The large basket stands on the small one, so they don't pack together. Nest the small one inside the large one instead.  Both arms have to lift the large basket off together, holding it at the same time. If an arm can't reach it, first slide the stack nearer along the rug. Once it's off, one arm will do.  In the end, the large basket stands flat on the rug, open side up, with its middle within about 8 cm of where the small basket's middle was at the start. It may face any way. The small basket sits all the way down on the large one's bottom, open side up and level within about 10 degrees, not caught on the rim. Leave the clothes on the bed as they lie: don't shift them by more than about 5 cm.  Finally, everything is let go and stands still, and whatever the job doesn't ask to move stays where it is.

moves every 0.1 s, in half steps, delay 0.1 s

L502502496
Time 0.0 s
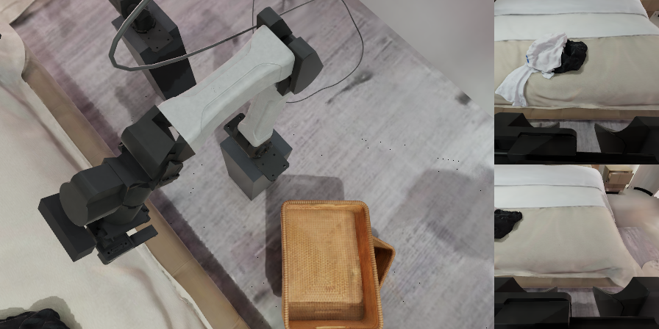C577 R357643351443564449434501575072 L438648256444568453436500577073

L508506481502494499500
L516514462505486496500
L530526437508476494500
L541542416511470491500
L559558399514462489500
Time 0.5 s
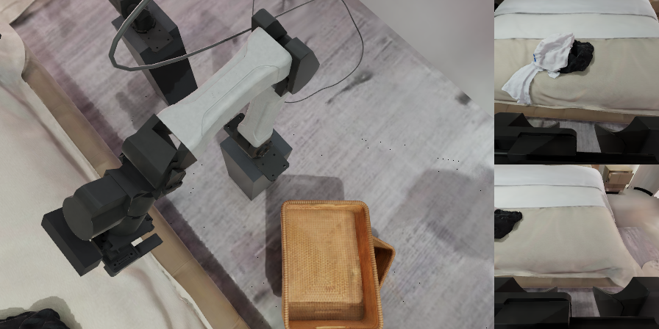C577 R357643351443564449434501575072 L442648250448569450430499571073

L576566389517456489500
L597570380520450490500
L620578378521446491500
L642588379524442492500
L664598389525438493500
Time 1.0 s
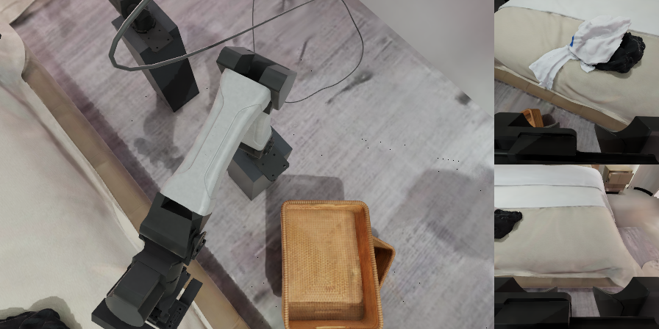C577 R357643351443564449434501575072 L466663223475579444408498539073

L685606403526436495500
L707612422528432497500
L723618445529430498500
L732624471528430501500
L735628501530430503500
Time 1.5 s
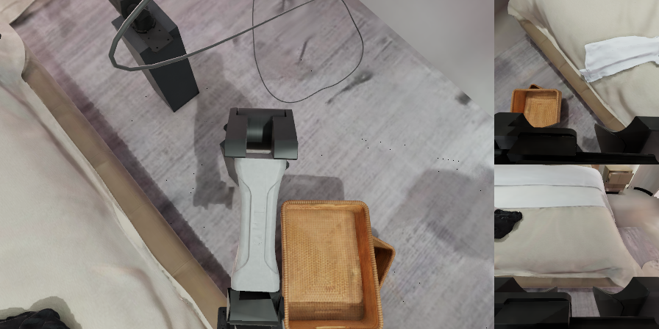C577 R357643351443564449434501575072 L511684206502588453401497490073

L733632531529432505500
L722632557529432508500
L708630580526434511500
L689628599524436512500
L668624614523440513500
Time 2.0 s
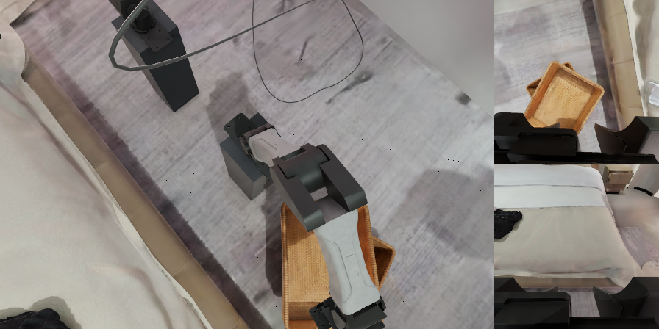C577 R357643351443564449434501575072 L559708218515595473418497444073

L644618622520446513500
L618612624518450514500
L594600619518456514500
L571590606515462513500
L551578592513470510500
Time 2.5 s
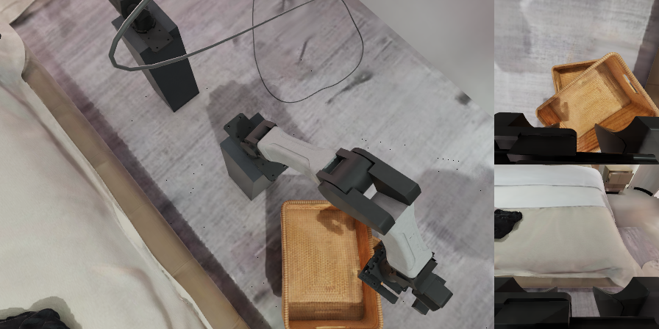C577 R357643351443564449434501575072 L584726240515598487441498420073

L530564572510476510500
L513548550509484508500
L502536529506492505500
L495528516505496504500
L493526513505498504500
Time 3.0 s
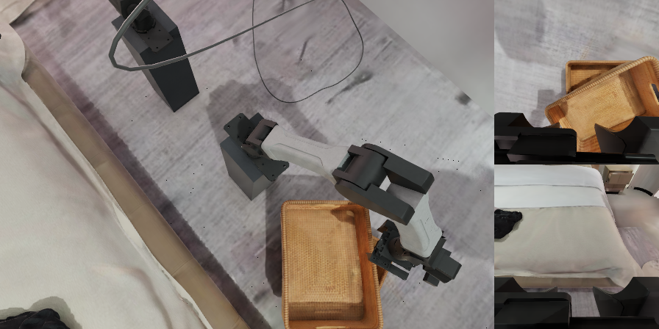C577 R357643351443564449434501575072 L591732250514599491451499413073

L489526516505498506500
L489526516505498506500
L489526516506498505500
L491524514506498505500
L493516510504498505500
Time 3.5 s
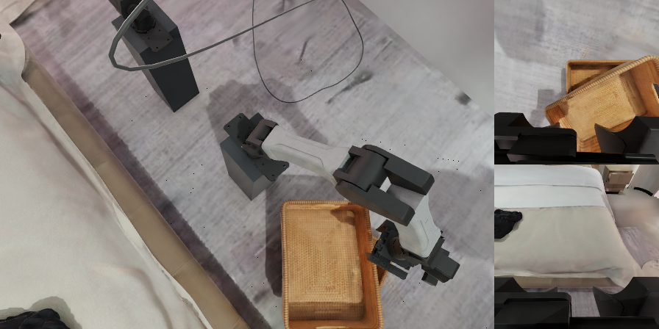C577 R357643351443564449434501575072 L590735251512599493451500413073

L498506507
hold
hold
hold
hold
hold
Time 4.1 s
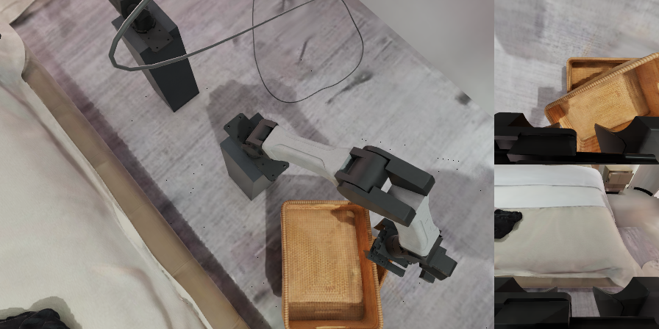C577 R357643351443564449434501575072 L590736252511599494452500412073

hold
R517512487500494500483 L526514495494500492471
R535524470502488499483 L552528493486500485471
R543532470502488499494 L556534495486500485485
R551548471506486495505 L557538499485502487506
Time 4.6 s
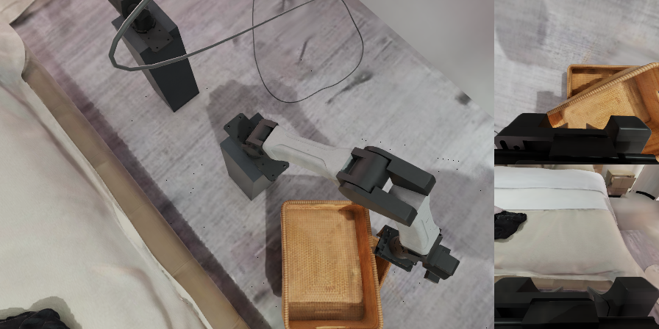C577 R360642347445562445430501571056 L597738251519598489454499411045

R551556471506488495500 L561540494482504486500
R545550476506490495500 L554534489483506488500
R547552476506490495500 L550540489483508488500
R549552472506490495500 L555548486482508486500
R546550478506490495500 L544544489484508489500
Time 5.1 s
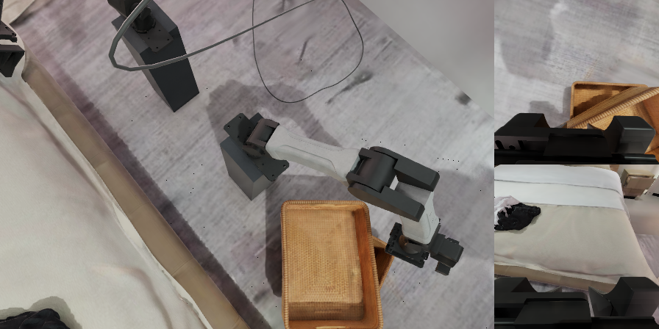C577 R368648340451563440423500564055 L609746250529594480455495411042

R546552478506490495500 L531558494487508493500
R548554474508490497500 L525568493488508494500
R546554478508492497500 L518564491491508494500
R547558476509490496500 L504572495494506499500
R549564475509490496500 L499576496496506501500
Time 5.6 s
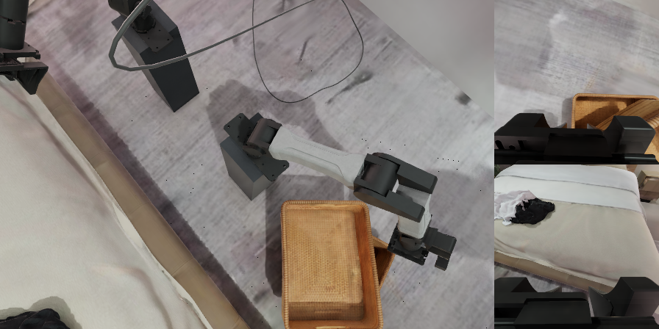C577 R379653332458562434416500554055 L616760249535590473454492412043

R543562480509492496500 L499564496496506498500
R547570476512490493500 L496562498497506500500
R551574471514488495500 L498560497497506500500
R541566478512490496500 L502542496497506500500
R545570480514490495500 L502538496
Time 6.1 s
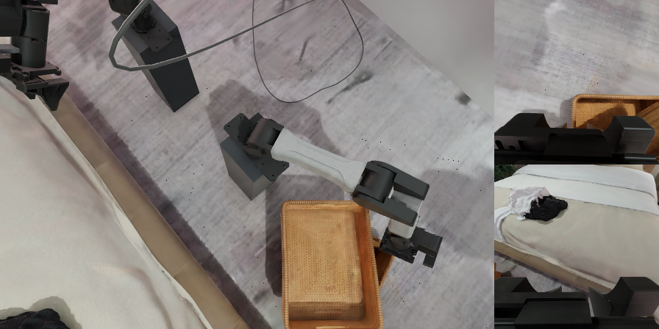C577 R389659323466563430410501544055 L616773249535590472453491412043

R549570475512490496500 L508536494
R543564480512490496500 L508526494
R545572483515490496500 L502530496
R549572478513488497500 L499534496
R543566484513490497500 L498528497
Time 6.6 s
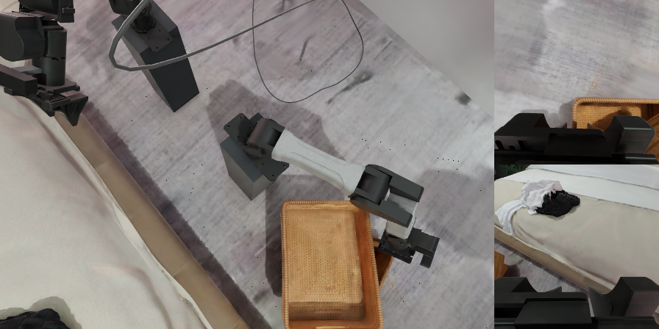C577 R397664315473562427407501536055 L619779248536589471453491412043

R546572485515490496500 L494532499
R549574478513488497500 L496534498
R543566484513490497500 L498528497
R546572485514488499500 L494536499
R550570477512486499500 L496544498
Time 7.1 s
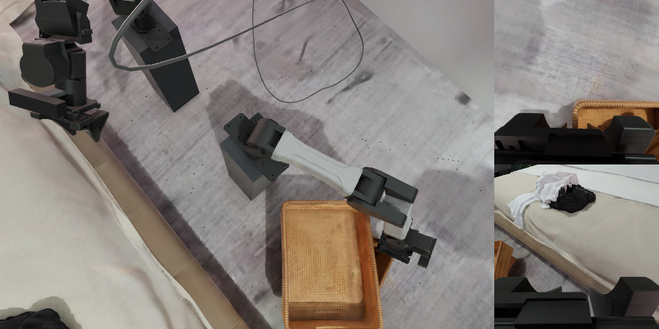C577 R406671309480564426404501527055 L619784248536589472453491412043

R542564486512488499500 L494538499
R546568485514488499500 L492540499
R552562475512484499500 L496542498
R545556480512486499500 L499532496
R548550474509486498500 L498526497
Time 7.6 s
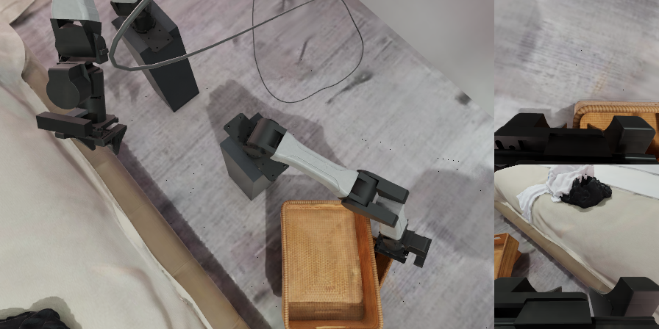C577 R415681303488568428401500517055 L620792247535589472453491412043

R552542460503484498500 L498524497
R546534465502484499500 L499516496
R551544471507482500500 L496514498
R554548466507480500500 L492512499
R548540468506482501500 L492510499
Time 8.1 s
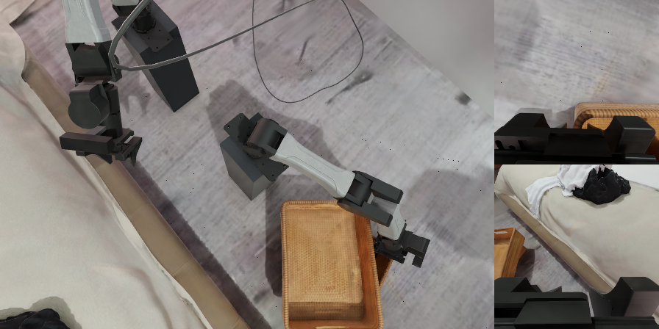C577 R424686295494567426400501509055 L620794247536589472453491412043

R549544472506482501500 L492508499498504501460
R545542473506482501500 L493508500498504501460
R547542469506482501500 L492508499498504501473
R535536483506486501500 L492508499498504501494
R530534487506486501500 L492508499497504502494
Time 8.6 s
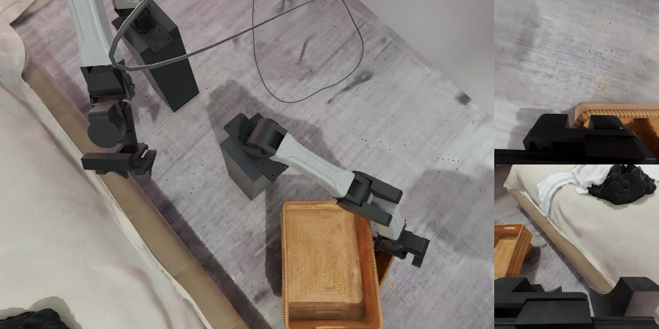C577 R431691289501568427400501500055 L621795247536589472452492413007

R527530487506488501500 L492508499497502502494
R529532485504488502500 L490508497
R530532490504488502500 L492508499
R525532493506488501500 L492508499
R522530493506490501500 L492508499
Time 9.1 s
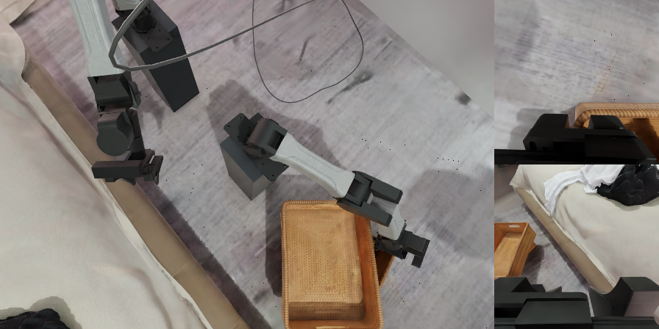C577 R435693286504568427400502496055 L621795247536589472452492413007

R521530491506490501500 L492508499
R522530493504490502500 L492508499
R522530496504490502500 L492508499
R517528499507492502500 L492508499
R511524501507494502500 L492508499
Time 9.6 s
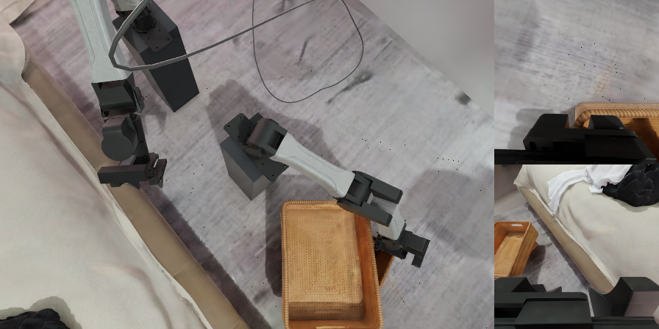C577 R437694285506568427400502494055 L621795247536589472452492413007

R510522503506494501500 L492508499
R508526507507494502500 L492508499
R509526508507494502500 L492508499
R508524507507496502500 L492508499
R506516505 L492508499
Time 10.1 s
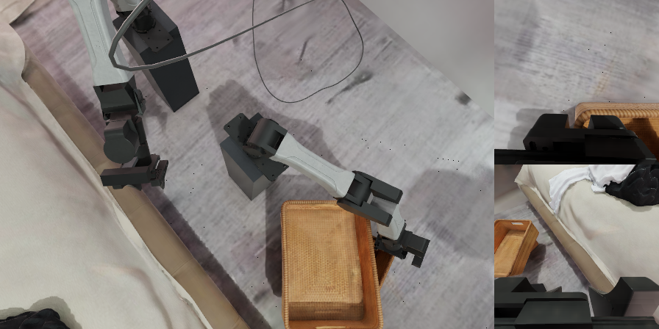C577 R438696285507569428400501492055 L621795247536589472452492413007

R502506503 L492508499
L492508499
L492508499
L492508499
L492508499
L492508499
R511508494500498500500 L492502499
R524518492 L492496499
R534528489500494500500 L478496504
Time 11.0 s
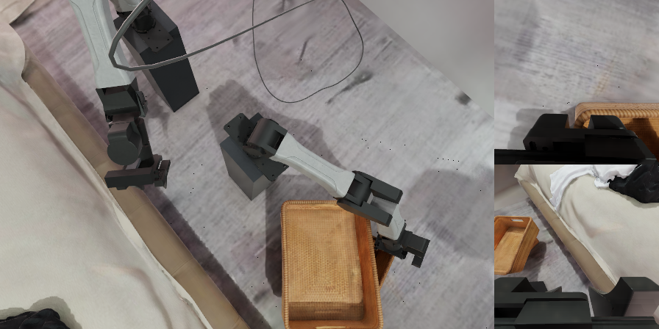C577 R439697284508570429400501490055 L621795247536589472452492413007

R537536489500494500500 L467496510
R534534489502496499500 L449496519499498506494
R533532487500496500500 L433496528503498510494
R533528484500496500500 L422496530504498512494
R535530486 L418496528503498513494
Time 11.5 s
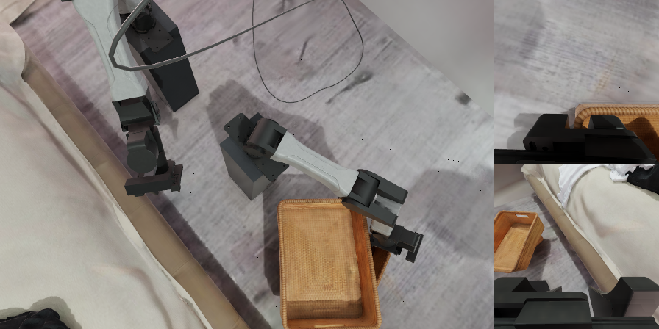C577 R448705282512571431401501484055 L616795251541587471454492411007

R535530486499496498500 L415494527501498512494
R535532486 L415494527501498512494
R533532487502496499500 L414492526503496513495
R533532487 L415492524503496513495
R535532486500498500500 L416490522501496512495
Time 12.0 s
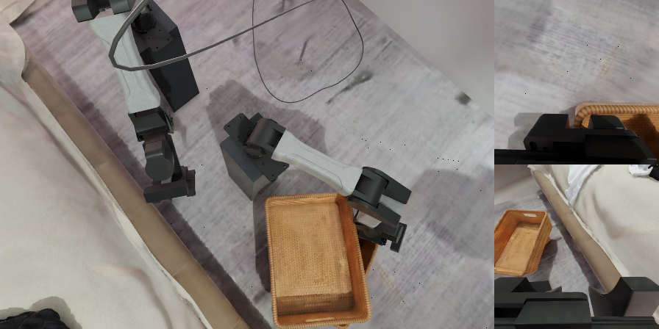C577 R455711280515571432402501479055 L604795259542587474459493409006

R534534489500498500500 L415490517499496511495
R534534489502498499500 L417488516499496511495
R531534488502498499500 L417488513499496511495
R532532486500498500500 L417486510499496511495
R533534487500498500500 L419486509499496511495
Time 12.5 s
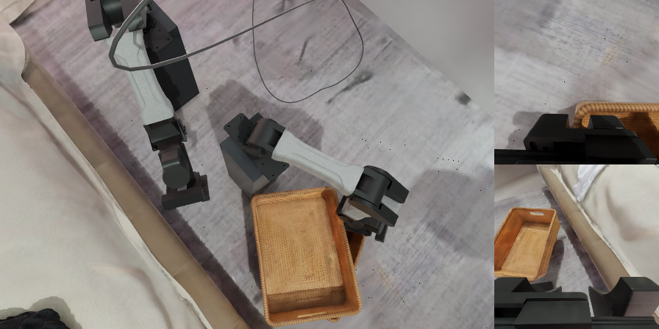C577 R463717277518572433403501474055 L592795266544587477464493407006

R531532488 L421484505499496511495
R526530491502500499500 L431484502497498510495
R520524490500500500500 L440484498496498508495
R510516493 L460482490496502508495
R508516497 L466486486498502507495
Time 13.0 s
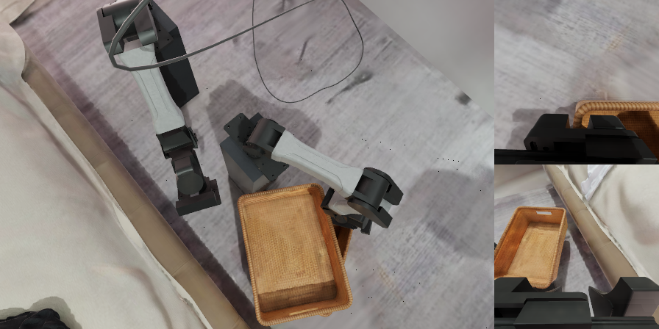C577 R469721275521572434404501471055 L581795271543588480469493405006

R508516497 L471486485496502505495
R509518496502502499500 L465488487496502505495
R509516496 L467490487496502505495
R509516498 L470492487496504505495
R508518501 L470494487495504504495
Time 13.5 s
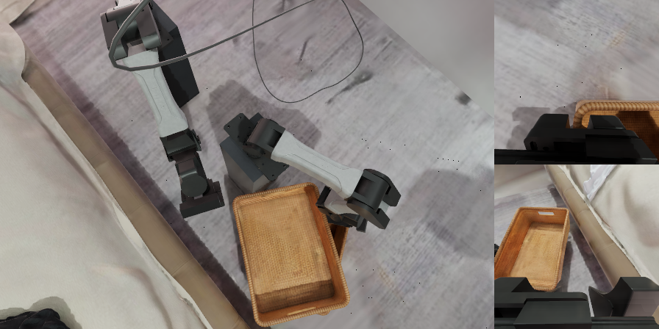C577 R470722274521572434405501470055 L578795272543588481472493404006

R508520501502502499500 L470494487496504505495
R504518502 L470496487496506505495
R501514502 L473494485496506505495
R500508500 L476494485498506507495
R500508500 L476494485498506507495
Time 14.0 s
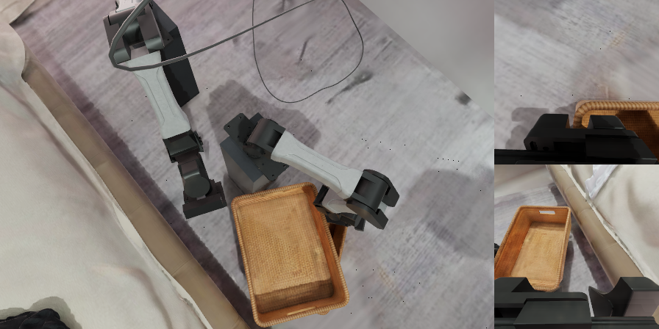C577 R471724274522572434405501469055 L577795272544588481472493404006

R500508500 L478494484498506507495
R500508500 L478494484498506507495
R500508500 L479494486496506505495
R500506500 L483494488496506505495
L490494490496504505495
L496494491495504504495
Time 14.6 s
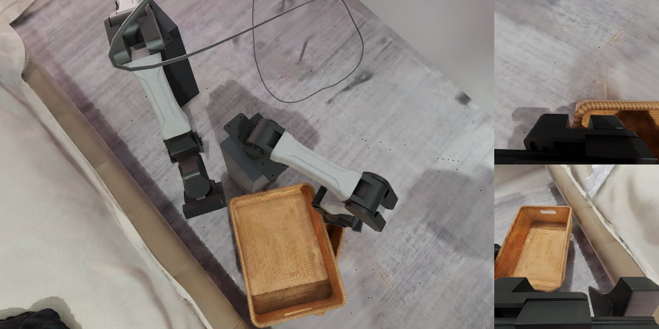C577 R472725274522573435404502470055 L575795271543588481472493404006

L498494491495504504495
L498494491495504504495
L500494490
L504494492
L507494492
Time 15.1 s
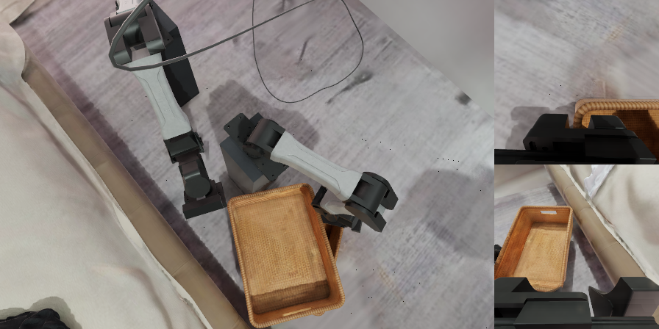C577 R471725274521572434404502471055 L573795271540589480471492405007

L508494494
L509494496
L510494497
L512496496
L510496497
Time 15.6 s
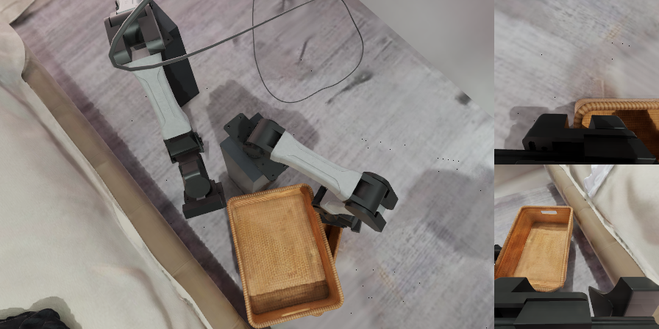C577 R471725274521572434404502471055 L573795271540589479470491405008

L510496497
R505502496 L510496497500500497536
R508506491 L510494497500500497536
R510510490 L516496501501498494530
R510514493500498500500 L519506518510490490508
R508516494 L518508524513488490500
R510518493 L517508525513488490500
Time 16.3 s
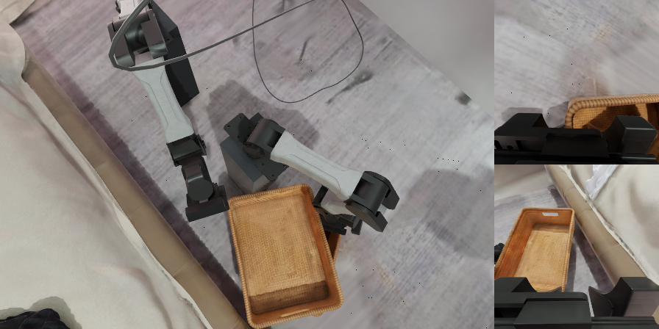C577 R474726272522571434404502470055 L571793267536589472466484407043

R510514490 L519496521514490492500
R511512491500498500500 L521484517512490493500
R511512491 L523470510509492496500
R510516493 L527456502508492494500
R510518493 L528444501505494494500
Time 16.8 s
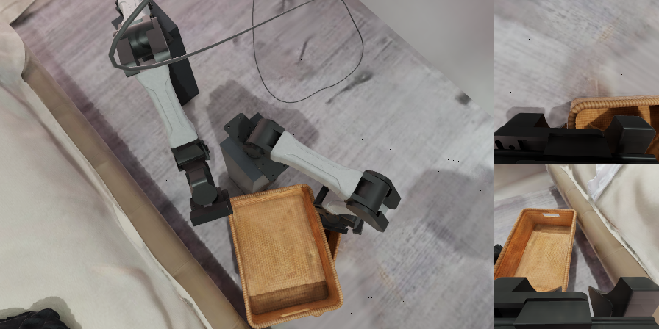C577 R476728269523570433405502470055 L573791268537589474467487406043

R509518496501498502500 L522440503506494495500
R506518495 L513434510508494497500
R508518494 L509430511508494497500
R508516491 L507422512508494497500
R508514494501498502500 L509414511506494495500
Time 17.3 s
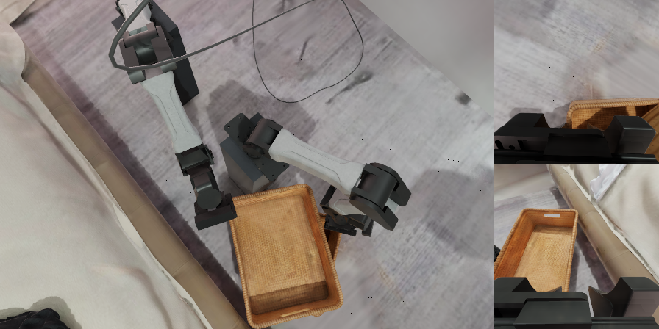C577 R479731266523570432405502469055 L575777267537589475467487406043

R504512499 L509440511506494495500
R503514500 L509438511506494495513
R503514498 L502434516509494498513
R503514498 L501432517509494498506
R504514499501498502500 L512424509505494494500
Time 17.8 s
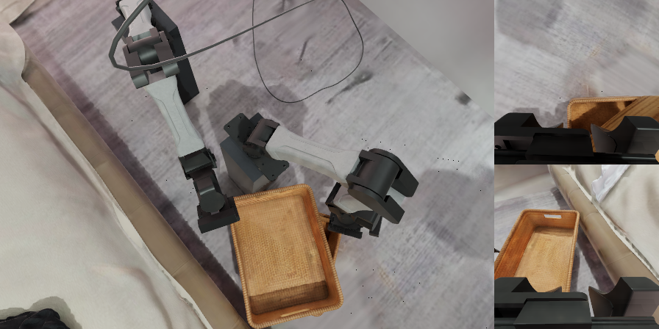C577 R480733264524569432405502468055 L575762267537589475467487406055

R504514499 L509420511505494494500
R506516498 L504416515506494495500
R503510498 L505442514506494495500
R503510498 L502442509509502496500
R503512498 L489438509513512500500
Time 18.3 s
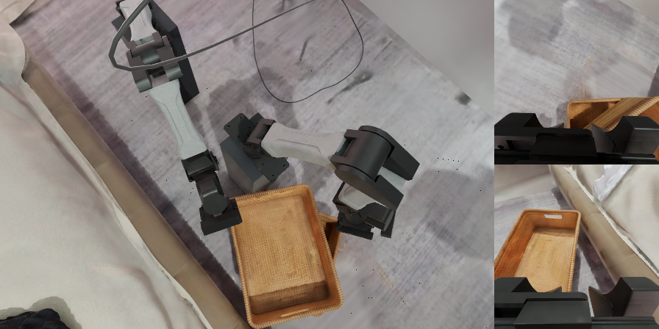C577 R482734263524569432405502468055 L576747266538589474467487406055

R503514498 L489442506512514499500
R504518499501498502500 L497460492511526494500
R506520498 L486488491515536496500
R506520495 L476504488517544499500
R510518493 L484502479514548499500
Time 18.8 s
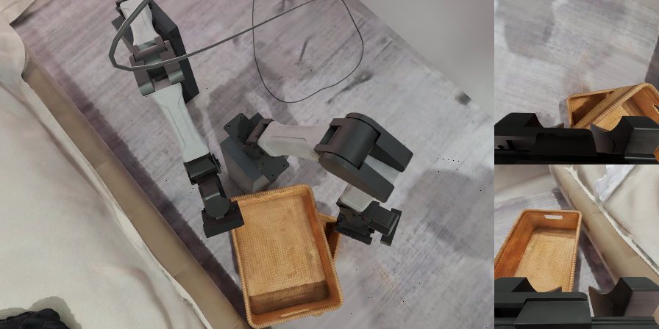C577 R484736261525568431405502467055 L572740264531591474451492413055

R510516493 L489502479513550497500
R508516494501498502500 L489504479513550497500
R508518494 L484508479514550499500
R506520495 L481512482516552501500
R506520495501498502500 L481514482517552499500
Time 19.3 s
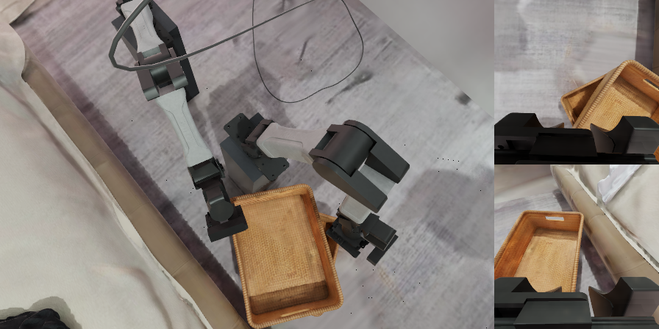C577 R486738258526567431406502467055 L568739258521593470426495433055

R508520494 L479520486518552501500
R506520495 L479522489517548502500
R506518498 L484520492516542501500
R503516498 L488518494513536500500
R501512502 L494516499512524499500
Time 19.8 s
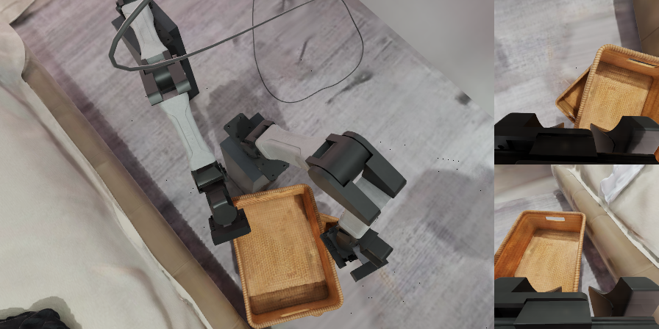C577 R488740256526567430406502466055 L563740253511595472410498457055

R501512502 L494518502510522500500
R500512500501498502500 L491518502513522500500
R502514499 L487520500513526500500
R501516502 L489520499513526500500
R500514503 L494518502510518500500
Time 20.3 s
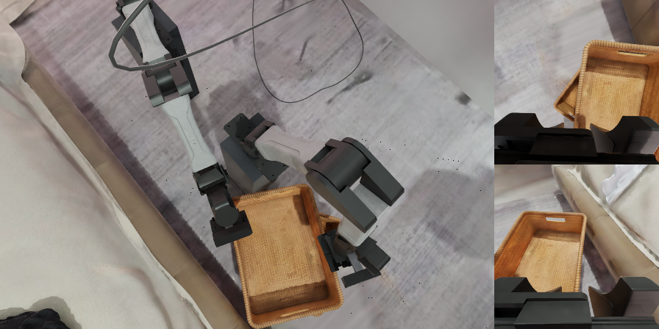C577 R489741254527566430406502466055 L561740250506596473404498471055

R499512506 L499518508510510500500
R499510506 L501516512507506500500
R499508506 L500516513507502500500
R498508507 L499516511507502500500
R498510507 L500516513507500500500
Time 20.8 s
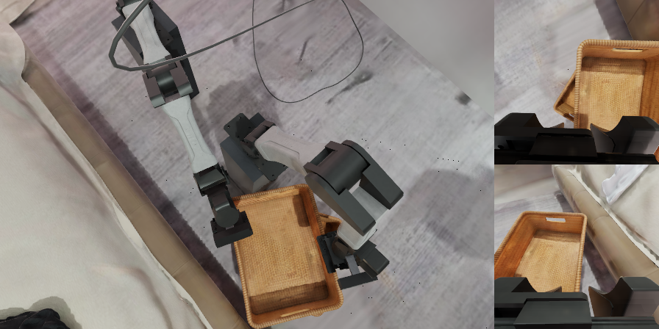C577 R489741254527566430406502466055 L561740250505596474403498475055

R498510507 L500514510507500500500
R499508506 L503508508506500498500
R500504503 L505502504
L504500502
hold
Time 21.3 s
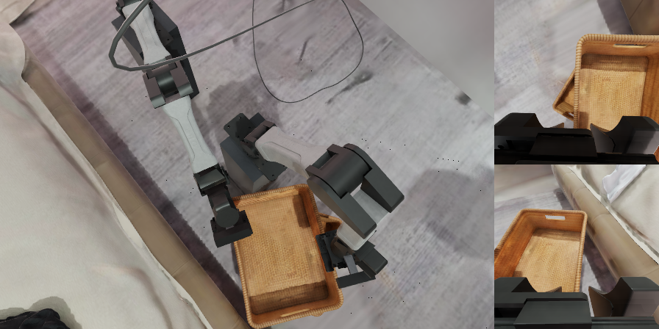C577 R489742255526567431406502466055 L561742251505597476403498476055

hold
hold
hold
R500524500 L500530503
R502546499 L498560504
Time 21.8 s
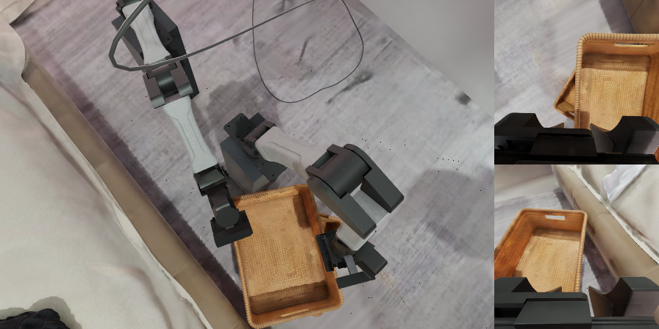C577 R489743255526567431406501466055 L561743251505597476403499476055

R500558500 L496572508
R498554501 L496568511
R500534497496500498500 L502554503
R504512489493500498500 L506544498
R506494485493500498500 L506526498
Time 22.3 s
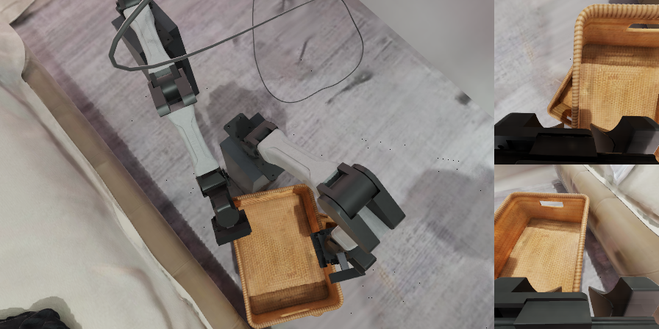C577 R488755257526569432406501466055 L560757252504597477403498476055

R506496485495500496500 L506520501
R506504491 L507520500
R504512495 L506522498
R500512497 L504516499
R502508496 L504512502
